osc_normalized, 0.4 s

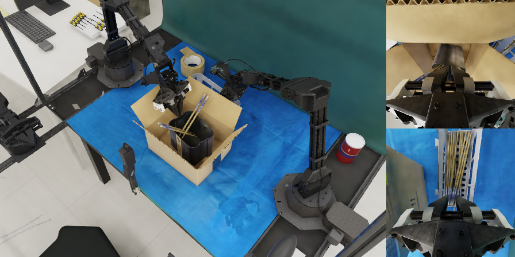R 137 -5 68, -7 38 -92, 100 -2 -8, 15. L -65 50 143, -4 -33 -94, 100 2 -5, 0. Camera -617 -523 1074, 46 41 -79, 67 -74 0

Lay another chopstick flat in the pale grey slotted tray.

[0.004, -0.013, 0.441, -0.045, 0.270, -0.328, 0.45, -0.001, 0.001, -0.001, 0.000, 0.000, 0.000, 1.00]
